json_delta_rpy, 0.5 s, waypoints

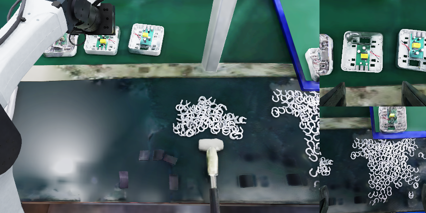R 275 -356 308, 47 -1 -88, -1 -100 1, 98. L 513 183 157, 56 1 -83, 0 -100 -1, 59. Camera 21 13 712, 43 2 -90, 1 -100 -2

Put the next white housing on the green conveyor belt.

{"right": {"position": {"x": -0.1, "y": 0.0, "z": 0.0}}, "left": {"position": {"x": 1.0, "y": -0.9, "z": -3.5}, "rotation": {"roll": 0.2, "pitch": 0.4, "yaw": -0.2}, "grip": 0.61}}
